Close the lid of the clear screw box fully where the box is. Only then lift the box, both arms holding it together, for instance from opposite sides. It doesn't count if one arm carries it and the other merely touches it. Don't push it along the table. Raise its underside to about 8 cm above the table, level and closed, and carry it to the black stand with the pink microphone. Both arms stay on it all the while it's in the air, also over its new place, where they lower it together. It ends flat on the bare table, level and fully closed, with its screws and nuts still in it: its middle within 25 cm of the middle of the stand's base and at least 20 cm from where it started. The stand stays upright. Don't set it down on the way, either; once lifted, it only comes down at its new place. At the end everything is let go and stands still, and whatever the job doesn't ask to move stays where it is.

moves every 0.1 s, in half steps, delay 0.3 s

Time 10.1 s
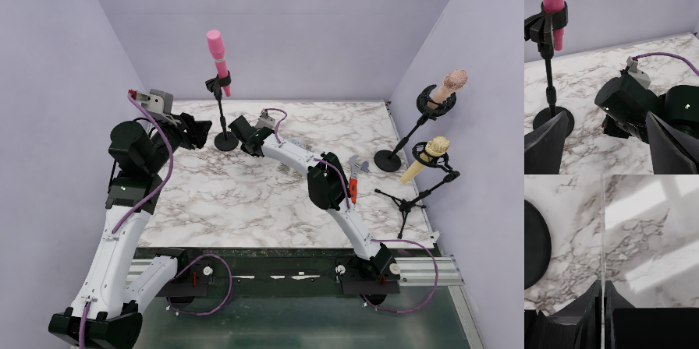C560 R493699396504570571587532463002 L463619361546500589588486455054

R506408527525508524500 L504548556504514517492
R505412528525508522500 L502542546503510514492
R506412527524508521500 L503546543503512514492
R506414527524508521500 L507544540505514513492
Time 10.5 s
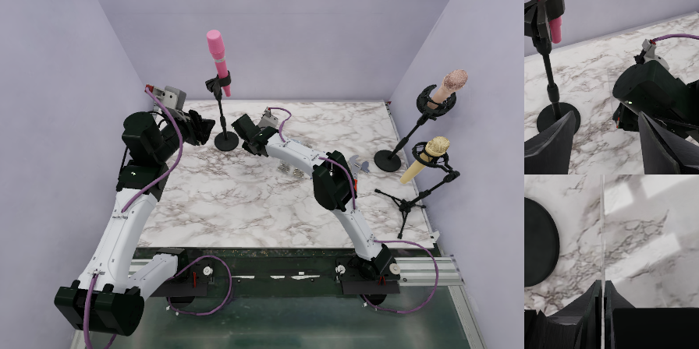C560 R494696396501569572585537463002 L464627369550506586587491451043

R509414525525508522500 L505554548504516515492
R506416527524508519500 L502548540503512512492
R509418525523508518500 L503552538502514512492
R508420527523508517500 L504550537504514511492
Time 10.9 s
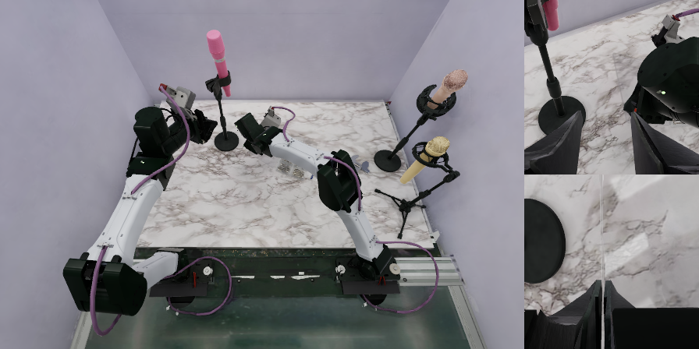C560 R495694395498568573584541464002 L465637376554513583584494446032

R509422524523508517500 L505558544504516511492
R509424524522508516500 L503548534505514509492
R509426525520508513500 L504552530505514509492
R509428525520508513500 L505552528507516509492
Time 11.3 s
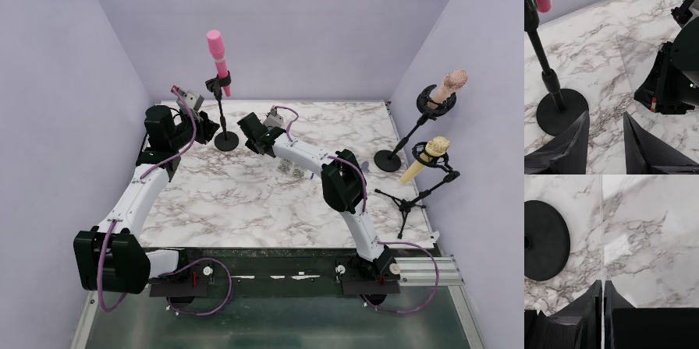C560 R496692395497567574583544464002 L466647382558520579581495442021

R510430526519508512500 L507562534505518509493
R510430526519508512500 L506554527504516506495
R509432524519508511516 L506558522504516506495
R510432522518508510516 L508556521507516505495
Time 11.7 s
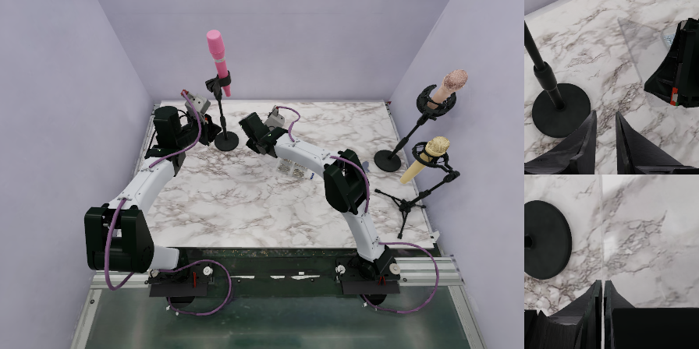C560 R496691394496567574582545464002 L468658386562524575578497437010

R510434522518508508514 L511566524506520507500
R510440522517508507500 L509558519505516504500
R514440519515508506519 L513560514505516504500
R516436518513508506518 L517556512507518503500
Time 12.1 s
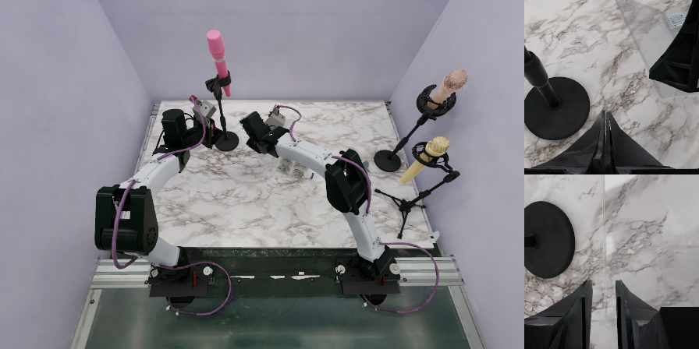C560 R496689395495566575582546465017 L469669390565528570574497433000

R517432516513508506514 L523566512507520503500
R517430516513508506500 L521558507506518502500
R520424515513508506517 L530560502506518502500
R525420513510506507517 L537554501508520501500
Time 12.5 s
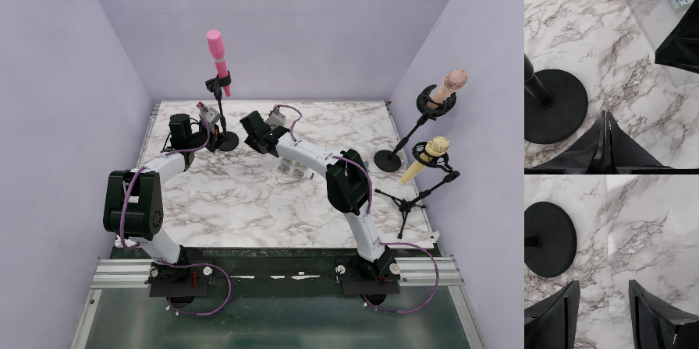C560 R497689394496567574582545464035 L471680393569531566570497428000

R528418510508506506513 L548562501510522502500
R527420514510506507500 L540554498506520501500
R539416510510506507500 L544552493507520499500
R550414506509504508500 L549546493510520498500
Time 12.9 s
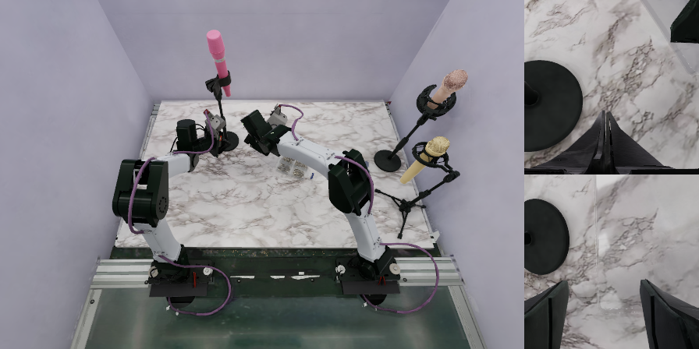C560 R499688393496569572582543463052 L474691393572533561566497425000

R554416506508504508500 L551542492512520498500
R573426503508502506500 L566542502510518498500
R580440502507502505500 L573532516511516496500
R580456497 L574520530511514494500
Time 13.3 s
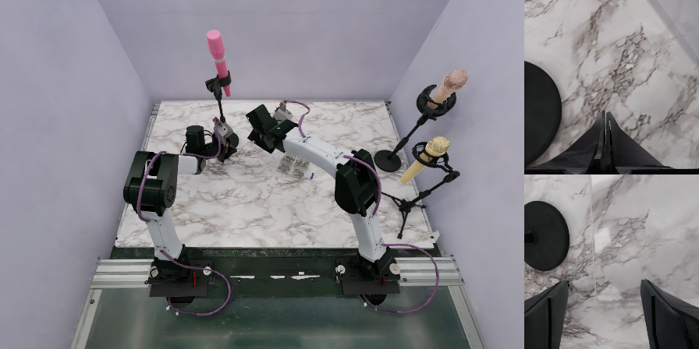C560 R504681392495570571581545462052 L480702393576534556560496420000

R582456503507500505500 L570498526513510495500
R585456506508500506500 L560484513511504494500
R573458507508500506500 L545486497506500496500
R577462509508500506500 L536474498506498496500
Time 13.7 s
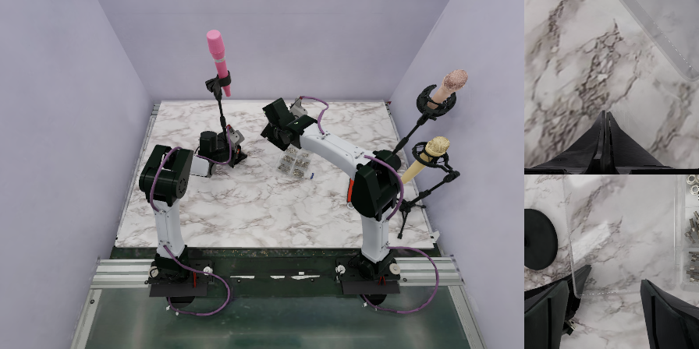C560 R516678389494573569580544460052 L490709394580533550554497416000

R577468507508500506500 L525466498505498498500
R575478502507500503500 L518462499
R582482503507500503500 L521444496
R581482504510500502500 L525426493503500499500
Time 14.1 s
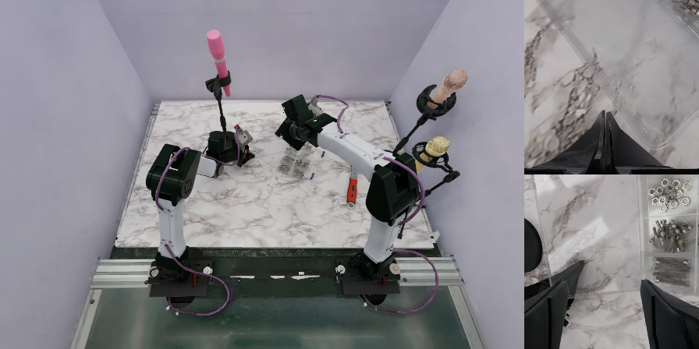C560 R528677388493575566579544458052 L496708393581532549553498415000

R574484506510498502500 L522418494
R578486505508498501500 L527408494502500501500
R580488506508498501500 L530406496
R576492506509498499500 L530412496
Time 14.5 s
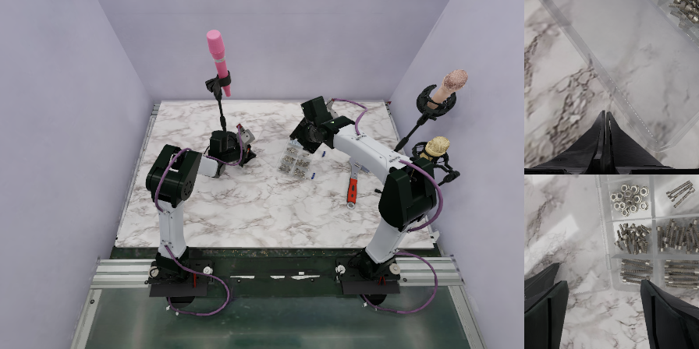C560 R541680384493578562578543454052 L498705392580533549553498415000

R581498504507500499500 L538412492501500503500
R581500504507498499500 L544416489500500504500
R576500506509498499500 L545424487498500506500
R578506505510500498500 L560426482498504506500
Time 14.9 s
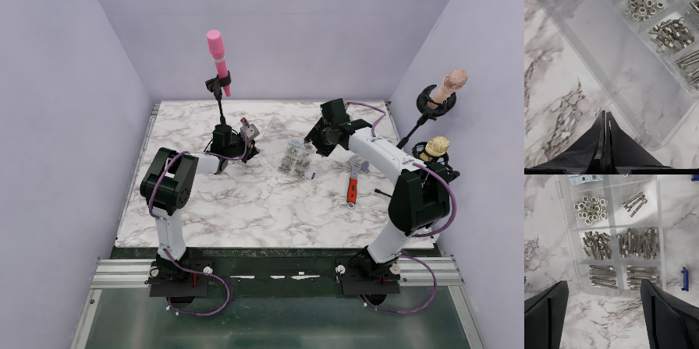C560 R552682382492581558577542452052 L502696390580535549553498415000

R575508504510500498500 L568430479497506507500
R560502508511500496500 L559440484498506506500
R554500510511500496500 L567452481498508506500
R546500513511500496500 L570466478497508507500
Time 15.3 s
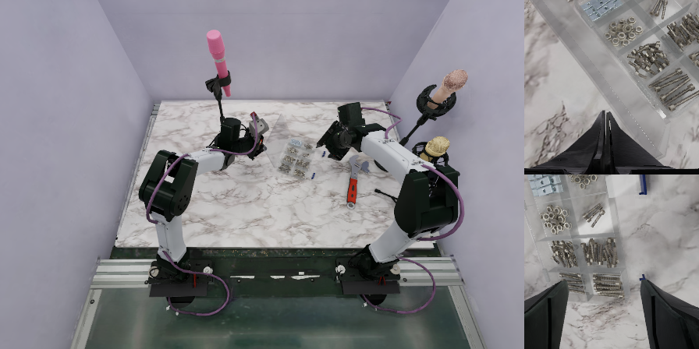C560 R564687380492583555576540449052 L511689388580539546550499414000

R540500513511502496500 L566474483497508507500
R536500511511502496500 L578494481497510507500
R531498513511502494500 L577520479493510510500
R526496516513502495500 L561532485492508509500
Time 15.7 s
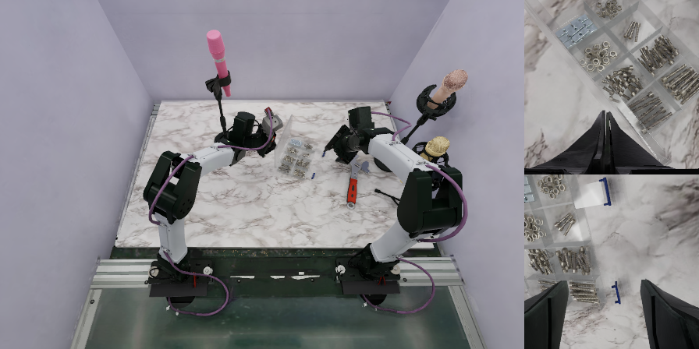C560 R571690378493585553576539447052 L522683385581541542546500411000

R522490516513502495500 L559544484493508512500
R518486519513502495500 L558546486495506511500
R515482520513502495500 L549538493496504509500
R515482520513502495500 L548550490497506507500
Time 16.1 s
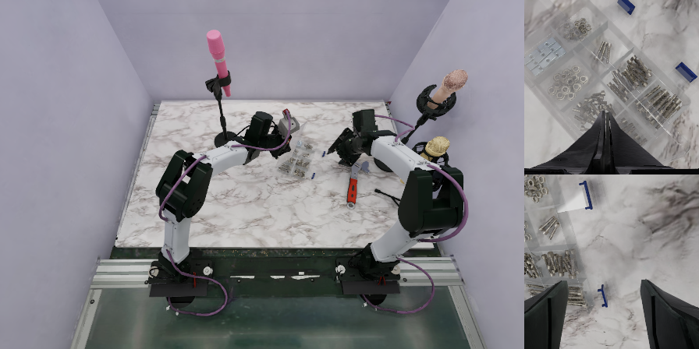C560 R573693377493585552575538447052 L533687382581546535540499409000

R515482520513502495500 L543558492499506506500
R515482520513502495500 L531542498
R514484519513502495500 L525548502503502503500
R509486515511502496500 L525546507506502501500
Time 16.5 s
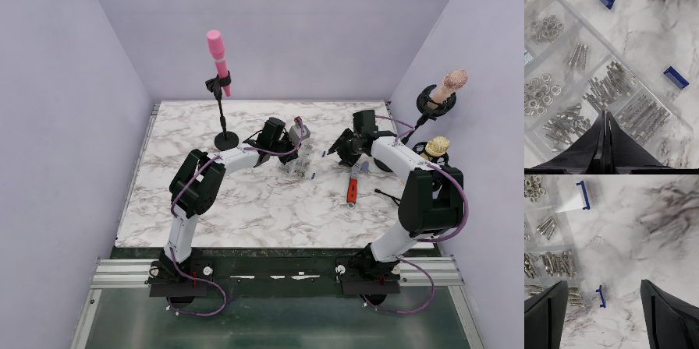C560 R573693377493585552575538447052 L540696379580551531538497407000

R503492512506502496500 L522542514508502497500
R500500511 L519542512508502497500
R490506518499506497500 L508520506501502498512
R481510524499506497500 L498496499493500501512
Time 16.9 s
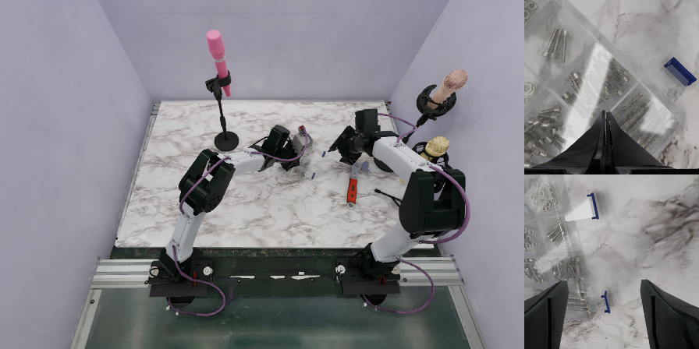C560 R574690380493582557576541449052 L543704379579553530537498407000

R466516533499508497500 L481476498483500499532
R451524542498508499500 L467456501477500497522
R431536540493504501500 L446454509473502491540
R424546535489502504500 L419452522472498488526
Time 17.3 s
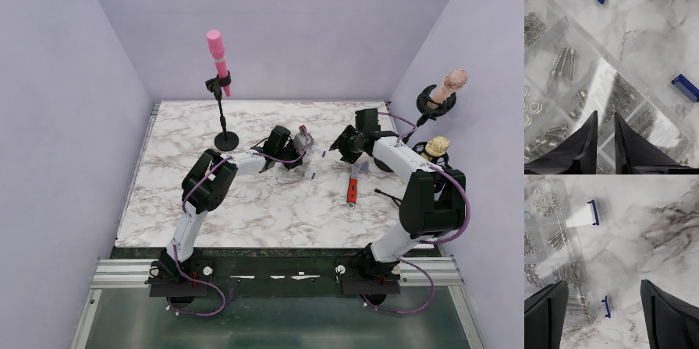C560 R574690381496582557576540448052 L544703380581551530536498407017

R426550525484500506500 L411458525474498484537
R435548515484500506500 L420466518478500484520
R446540509484500506500 L440472503480504485514
R462528503487502505500 L468474488486508487500
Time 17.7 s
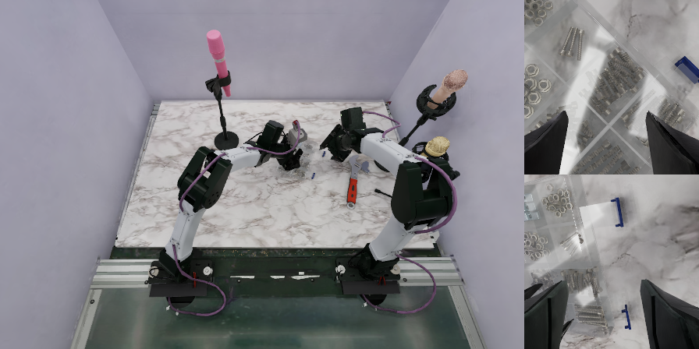C560 R565696385494584554576539448052 L535702384581552526538486408062

R462526501486500507500 L480480485488508488500
R464528498484500506500 L486484487491506490500
R460534496482498507500 L483490488491504490500
R459536493480498507500 L481492494491504490500
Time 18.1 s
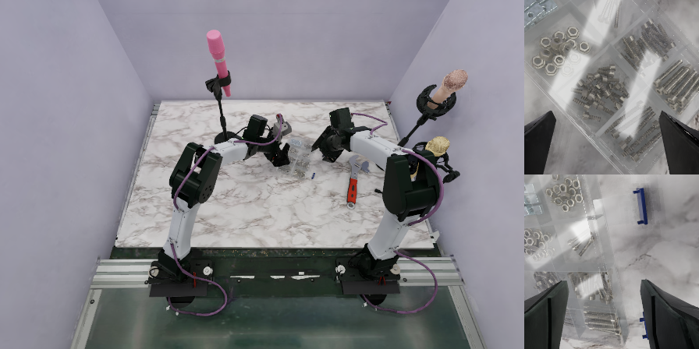C560 R560699387493586551576538448052 L527702386583550523538478410076

R465530491482498505500 L484488497493502491500
R468526493484498506500 L494488499498504490500
R470526494484498506500 L499494497497504492500
R468528493482498507500 L504498495497504492500
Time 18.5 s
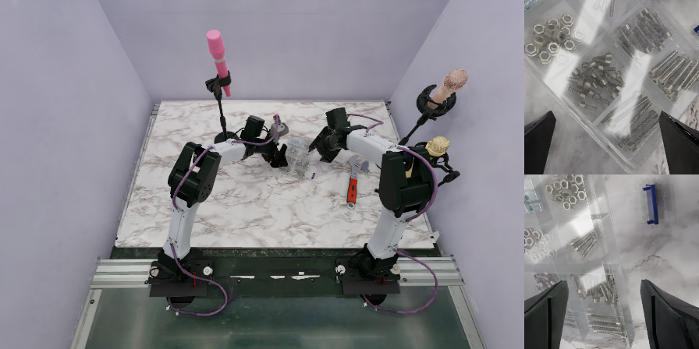C560 R557702387491587548576537447052 L525703385584550520537474411076

R468532493482498507500 L504504495497502492500
R472528490482498505500 L503504497497502492500
R474522489485498504500 L502504496496502494500
R476516490488500503500 L501504494496504494500
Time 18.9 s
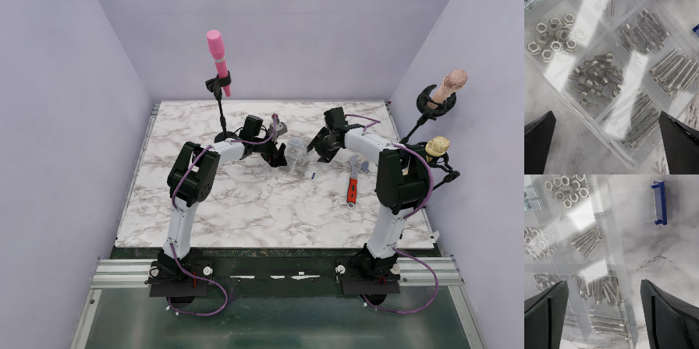C560 R556704388489589545576537447052 L525703385585549520536473411076

R477514492489500504500 L501504494498504495500
R477516492489500504500 L500502496498504495500
R479516493490500502500 L500502496498504495500
R482516492490500502500 L500502496
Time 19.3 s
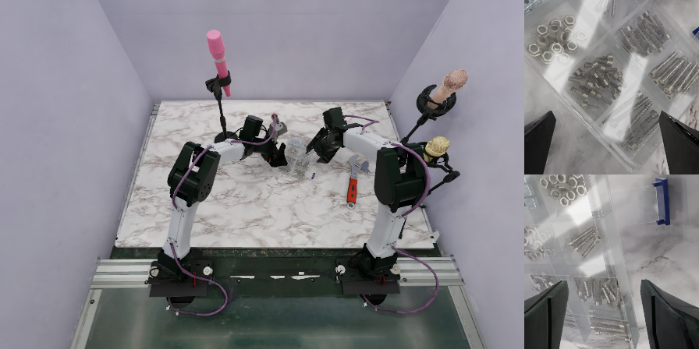C560 R556705387488589543576536446052 L526703385585548520536473411076

R489512491493500501500 L499504497
R496504494 L497502501
L497500503
hold
